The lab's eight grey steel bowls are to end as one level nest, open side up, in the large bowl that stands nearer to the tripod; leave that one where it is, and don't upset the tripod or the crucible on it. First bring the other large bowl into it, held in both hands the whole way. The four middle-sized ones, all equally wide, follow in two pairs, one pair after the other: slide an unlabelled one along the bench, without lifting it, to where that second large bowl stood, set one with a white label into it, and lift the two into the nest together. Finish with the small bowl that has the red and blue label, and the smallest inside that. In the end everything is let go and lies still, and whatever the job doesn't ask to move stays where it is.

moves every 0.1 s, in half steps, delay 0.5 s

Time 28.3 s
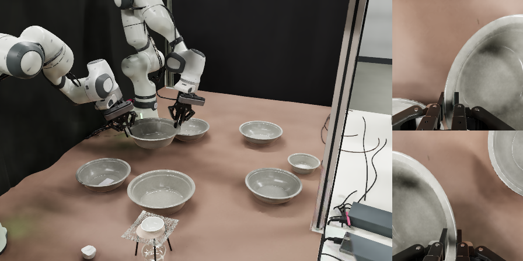C525 R425680626527595512411530465015e362564523 L477682647472595487411470466015e429544721

R498494500 L498492502
R498494500 L498492502
R498494500 L498492502
R498494500 L498492502
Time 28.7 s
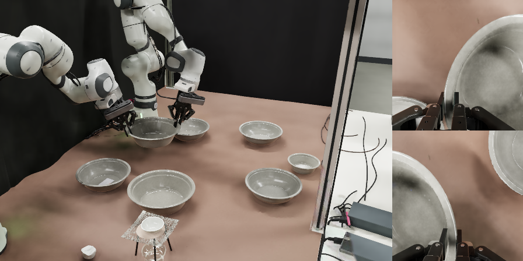C525 R425679626527595512411530464015e361564522 L477681647472595488411470465015e428544721

R498494500 L498492502
R498494500 L498492502
R498494500 L498492502
R498494500 L498492502
R498494500 L498492502
R502490476498494502490 L499488486502492500490
R509488453498490502490 L502484470502488500490
R514484427498486502490 L503480450502484500490
R517482408500484500490 L504480436502482500490
R515484397500484500490 L502482427502482500490
R514486395500484502490 L500488423502482502490
R512490392500484502490 L499492420502482502490
R512492392500484502490 L499496418502482502490
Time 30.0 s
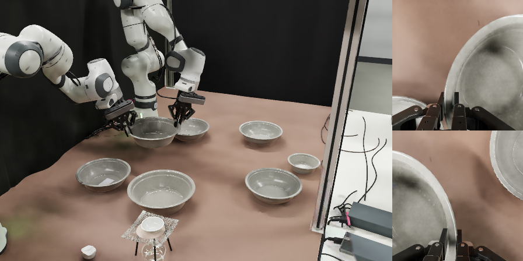C525 R426679624527596512412529462015e361563521 L478680646473595487412470463015e428544721

R512494392500484502490 L497498418500482502490
R512494394500484502490 L497498418499482504490
R512494394500484502490 L497500418499484504490
R511494396500484502490 L497500418499484504490
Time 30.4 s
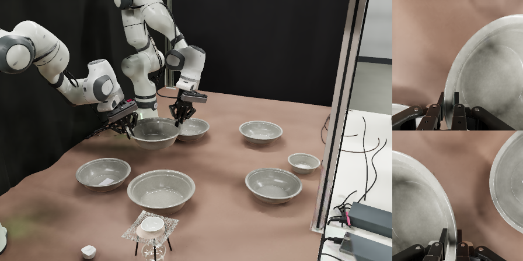C525 R430676610526595514417530454015e359557512 L480676637475596486416471454015e430544719

R511496396500484500490 L497502418500484502490
R511498396500486500490 L497502418500484502490
R513498399500486500490 L497504418500484502490
R513498401498486500490 L499504418500484502490
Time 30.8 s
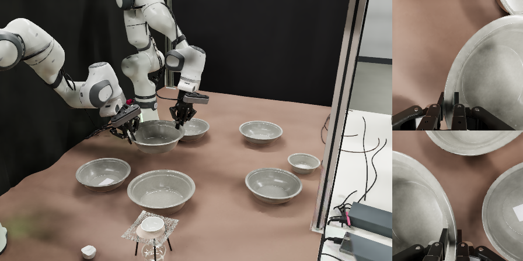C525 R434674597525596516420530447015e356553506 L481675628476596484420471448015e433544715

R512498403498486500490 L501506419500484500490
R514500405500486500490 L503506419502484500490
R514500405500486500490 L503508419502484500490
R516502405500486500490 L503508419502484500490
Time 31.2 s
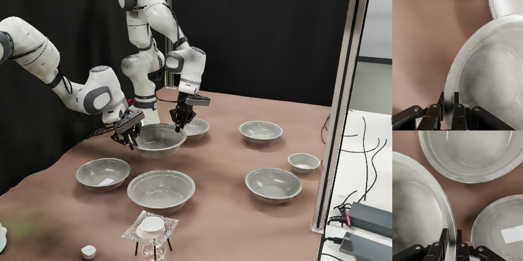C525 R437674583523596519425530441015e353550499 L481674618477596482425471441015e437545710

R516502405500486500490 L503510417500484500490
R516502405498486500490 L505510418500484498490
R516502405498486502490 L505512418500484498490
R515502407498486502490 L505512420500484498490
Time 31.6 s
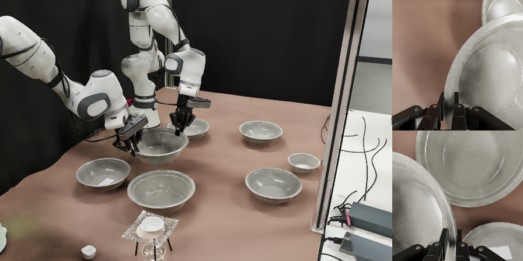C525 R441673569521596520430530435015e349548495 L481673608478595479430470435014e441546706

R515500407500486502490 L505512420502484500490
R513500409499486504490 L503512419502484500490
R513500409499486504490 L503514419502484500490
R511500408499486506490 L503514419500484500490
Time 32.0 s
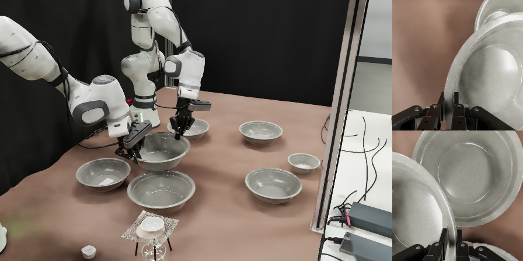C525 R445673555520595523437530429015e347547492 L481673597480595478436470430014e446548701

R513504411499488506490 L505520420500484500490
R512508413499488506490 L507522420500486500490
R513524421499488506490 L507538428502486498490
R513538429499490506490 L510552435502488498490
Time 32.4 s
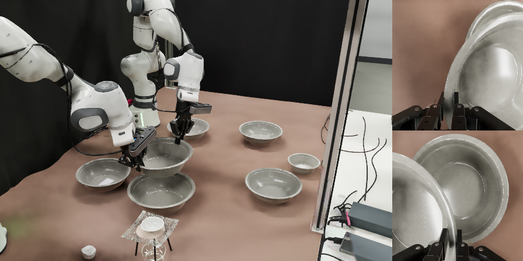C525 R449673541520595524443531424015e346547489 L482673587482595476442470424014e449551695

R509558451501492506490 L513572454502490498490
R506576471501496506490 L514590468502494498490
R505578487 L517590483
R507574497 L522586492
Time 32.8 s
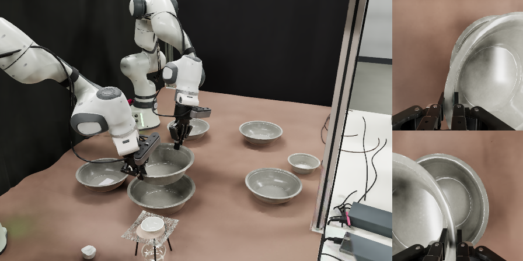C525 R453674528518595525450531419015e347547487 L481673576483595474449469420014e453554689

R506558503 L523570498
R507544507 L524556502
R506528511 L524538504503500494490
R504516511 L524526504503500494490
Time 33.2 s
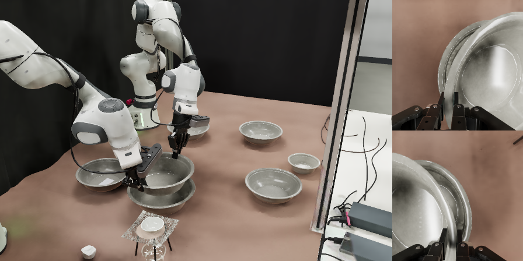C525 R453680519516595526453530417015e351548486 L480680569483595473453469418014e456558683

R504510511 L524520504501500494490
R502508511 L522518504501500494490
R502508511502502502516 L522518504501500494518
R502508511502502502516 L522518504501500494518
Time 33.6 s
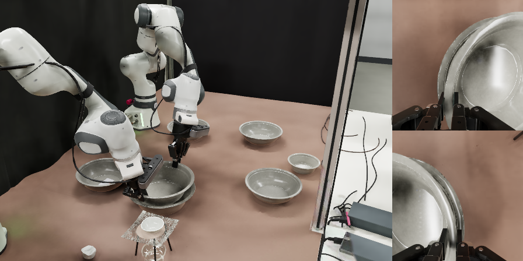C525 R454688518515596525454530417016e357550487 L480688568483595473453468417014e459562679

R500506510502502502516 L520518504501500494518
R501506506500502502507 L512514500501500496509
R500504500 L504508499
R499504496
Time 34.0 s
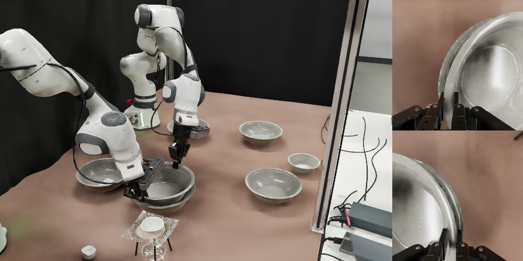C525 R454689518515596525454530417016e358550488 L480689568483595474453469417014e460563678

R497504493
R497502493
R499502496
hold
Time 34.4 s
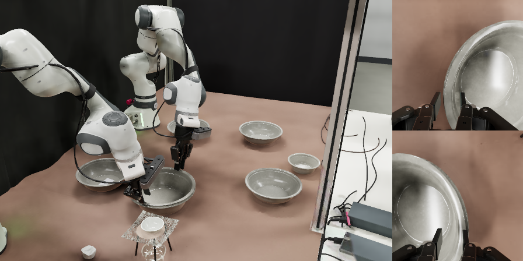C525 R454689520515595526454530417032e359551488 L483691568486596474453471417032e460563678

hold
hold
R495482495 L502482509
R492464490 L506464513
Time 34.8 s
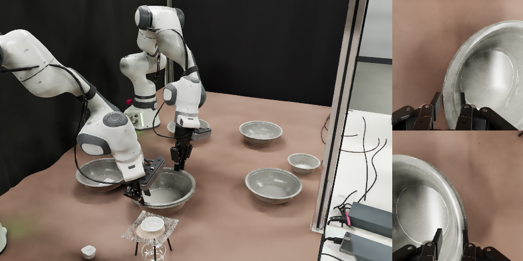C525 R454690520515595526452530417031e359551488 L483691568486596474453471417031e460564677

R489440484 L508440520
R484420479 L509420528
R476414477 L508418534
R472418478 L505422538
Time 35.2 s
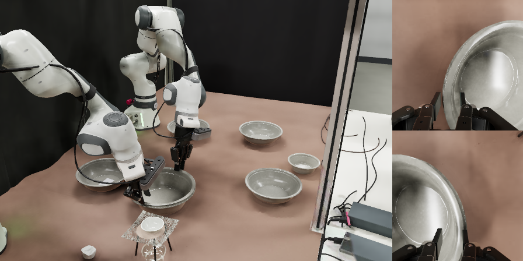C525 R454690520515596525453529417031e359551488 L483691568486596474453471417031e460563677

R470442484 L498446534
R469466490 L492470531503500505500
R471484492 L487488528503500507500
R472494495 L487498526503500507500
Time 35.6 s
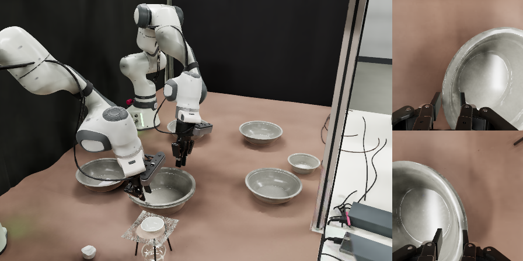C525 R456684518516596524453529417031e356549487 L485685568487595473452470417031e459561680

R478494496 L487498526503500507500
R488494498 L488494520
R494494501 L490492512
R500496502 L493492507
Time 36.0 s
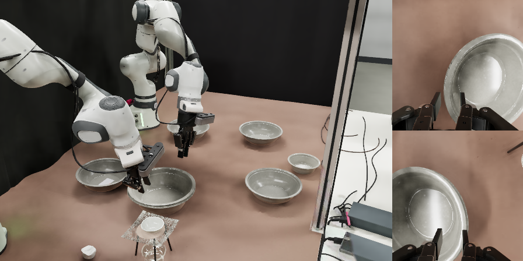C525 R455676516516596525453530417031e349547485 L486677569488596473452471417031e456558684

R501498504 L496494501
R501500504 L500498500
R501502504
L502504498
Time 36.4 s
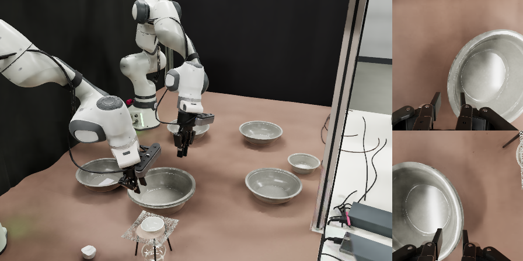C525 R452676515514596525452529417031e347547485 L485678571486596475454471416031e456557684

L503504496
L501502496
L501502496
L501502496
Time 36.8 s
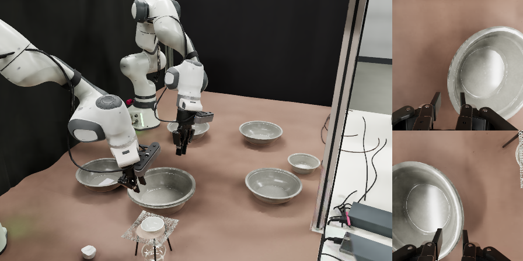C525 R452675516514596525453529417031e346546485 L485676572485596474453470417031e456557686

L501502496
L501502496
L514504515500498500513
L529504532500496500513
L545506555500494500511
L555504574500492498500
L557498584500492498500
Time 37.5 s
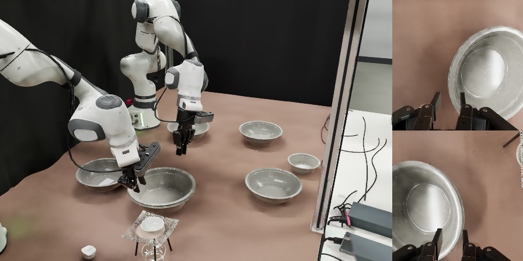C525 R452675516514596525453529417031e346546485 L485676573485596474453470417031e456557686

L557494586499492496500
L557492588499492496500
L555494588499490496500
L555494586499490496500
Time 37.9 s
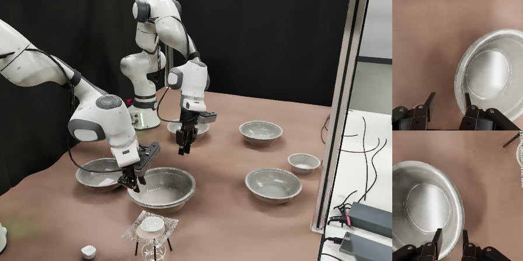C525 R452675516514596525453529417031e346546485 L489678576485595474454470416044e456556687

L555496586499490496500
L557496586499492496500
R504498501 L557496584497492495500
R504498501 L557496584499490496500
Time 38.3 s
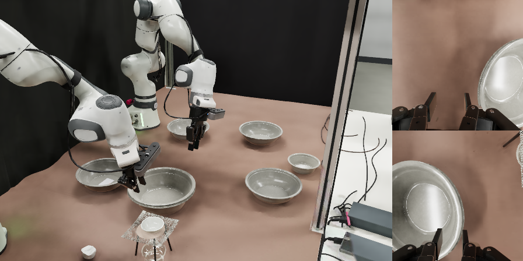C525 R452676516514596525453529417031e346546485 L498679588485595474458470414044e457554692

R504498501 L555496584499490494500
R504498501 L555494584499490494500
L555494584499492496500
L555494584499492496500
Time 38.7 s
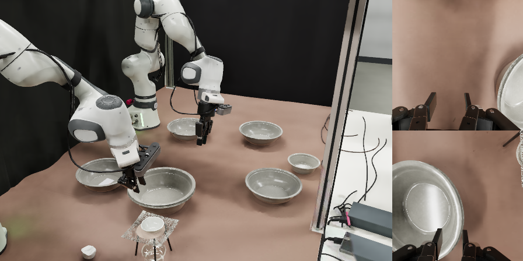C525 R451676516514596525453529417031e346546485 L506679600486595474462470412044e456552697

L555494584499492496500
L554496581499490496500
L554494581498490498500
L552494581500492498500
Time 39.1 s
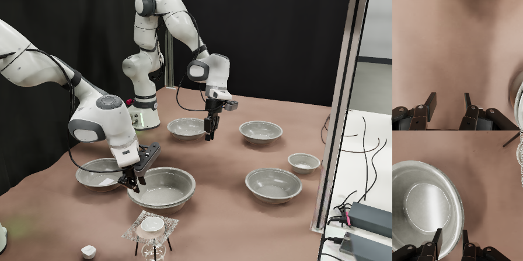C525 R452676516514596525453529417031e346546485 L515680612487595473466470411044e456551700

L552494581500492498500
L552494581500492498500
L550494583500492500500
L550494583500492500500
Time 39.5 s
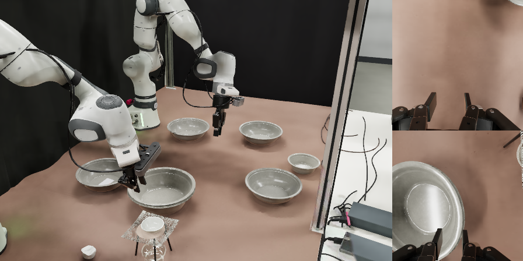C525 R452675516514596525453529417031e346546485 L524680624490595472470470410044e456550704

L550494581500492500500
L550494579500492500500
L551494577500492500500
L555494575500492500500
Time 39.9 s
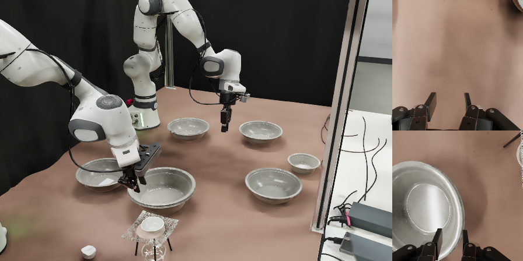C525 R452676516514596525453529417031e346546485 L533681635492596472474471408044e457550706

L557494574498492500500
L562496573498492500500
L562498573500492500500
L564502571500494502500
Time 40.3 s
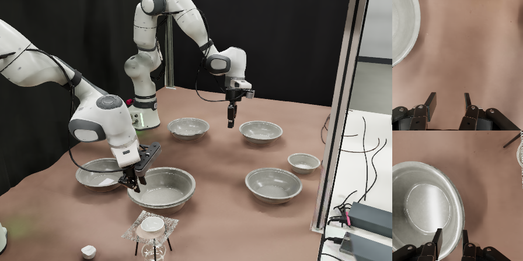C525 R452676516515596525453529417031e346546485 L541682648493596472478471407044e459550709

L566504569500494502500
L570506572500494502500
L570506572500492502500
L570508572500492502500
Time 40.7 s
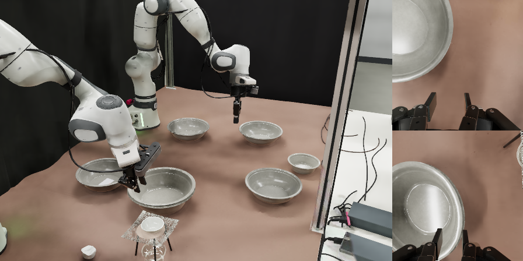C525 R452676516515596525453529417031e346546485 L549681660495596471482471406044e461550711

L570508572502492502500
L572508573502494502500
L572508573502494502500
L571508575502494500500
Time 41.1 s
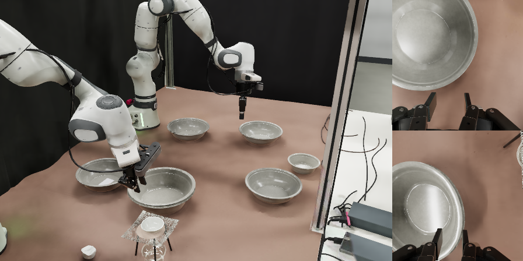C525 R452676516515596525453529417031e346546485 L557681672496595470486470406044e464551713

L569508574502494500500
L553508555
L548508548502496502500
L545508541
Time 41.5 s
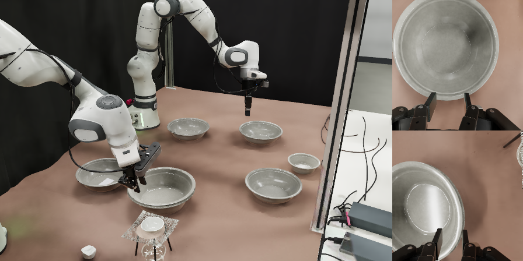C525 R452676516515596525453529417031e346546485 L565682683498595470490470405044e468553715

L544506539502498502500
L540506538
L529506528
L526506523502498502500
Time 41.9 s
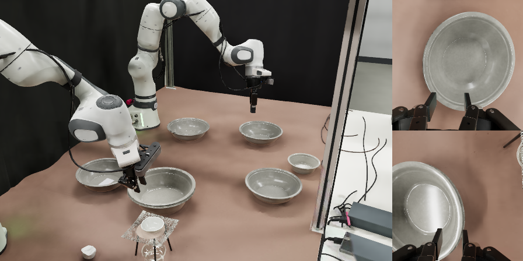C525 R452676516515596525453529417031e346546485 L573682693499595470494470405044e473555717

L525506521
L525504521
L524504523
L524504523502498500500
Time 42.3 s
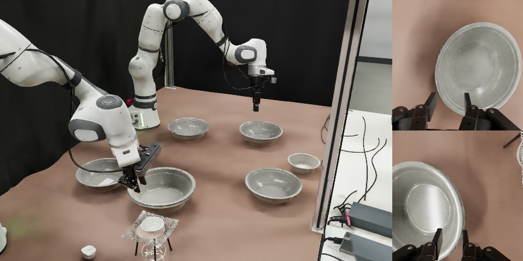C525 R452676516515596525453529417031e346546485 L578682698499595470495470405044e476557718

L522506523
L519506520
L515506515
L514504511
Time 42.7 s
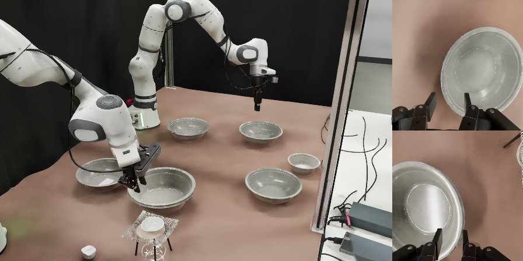C525 R452676516515596525453529417031e346546485 L580683701499595470496470405044e478558718

L513504508
L511504506
L511504506
L511504506
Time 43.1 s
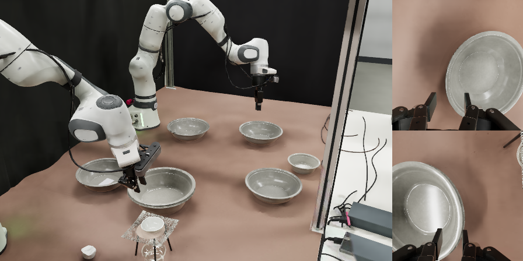C525 R452676516515596525453529417031e346546485 L581683703500595470497470405044e479558719

L509504506
L507504505
L504502503
hold
hold
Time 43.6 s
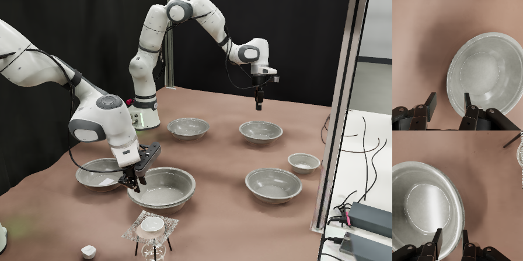C525 R452676516515596525453529417031e346546485 L582683703500595470497470405044e479559719

hold
hold
hold
hold
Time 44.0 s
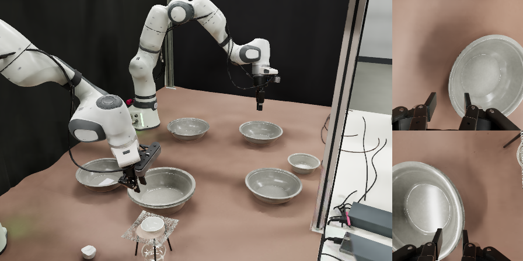C525 R452676516515596525453529417031e346546485 L583684704499595470497470405044e480559719

hold
hold
hold
L496518497
L496536491
